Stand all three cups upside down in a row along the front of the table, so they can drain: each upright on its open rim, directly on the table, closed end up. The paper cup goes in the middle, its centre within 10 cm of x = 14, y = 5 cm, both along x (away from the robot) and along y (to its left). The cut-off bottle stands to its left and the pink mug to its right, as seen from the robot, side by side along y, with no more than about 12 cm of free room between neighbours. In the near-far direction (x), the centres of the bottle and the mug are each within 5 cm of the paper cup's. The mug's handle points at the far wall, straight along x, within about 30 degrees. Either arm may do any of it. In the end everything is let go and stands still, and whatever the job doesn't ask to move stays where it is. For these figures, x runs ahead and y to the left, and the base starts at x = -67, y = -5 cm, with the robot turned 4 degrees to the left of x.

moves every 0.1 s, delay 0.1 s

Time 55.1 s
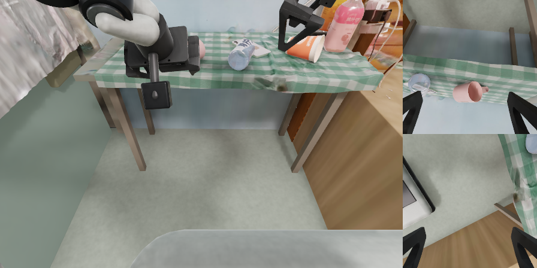C546 R541536353486596525544483588089e590488272 L483553349510583555400509503089e417501259

Re495494495 L502491497501505503500
R499498500 L501492496500506503500
R499498500 L501490497501506503500
L501490497501506503500
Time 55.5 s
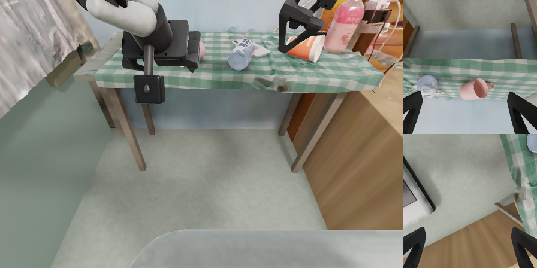C546 R541537353486596524544484588089e589487271 L483550348510583555401505511089e418500259

L501491496500506503500
L501490498501506503500
L501493498501504502500
L501496499
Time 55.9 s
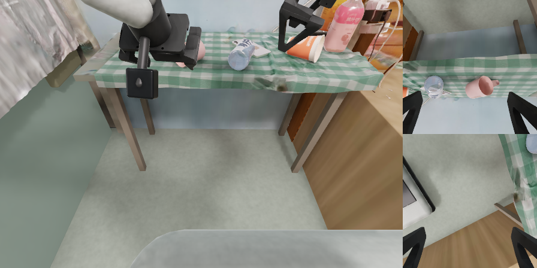C546 R541536353486596525544484588089e589487271 L483547347512583554402502518089e418500259

L500497500
L500497500
L500498499
L500498499
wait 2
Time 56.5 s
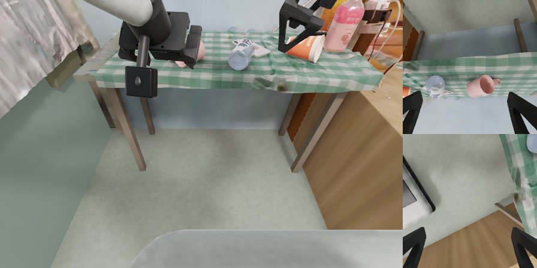C546 R541536353486596525544484588089e589487271 L483547346512583554402501519089e418499259

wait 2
B505499497
B510497495
B514496494
B517495495
B518494494
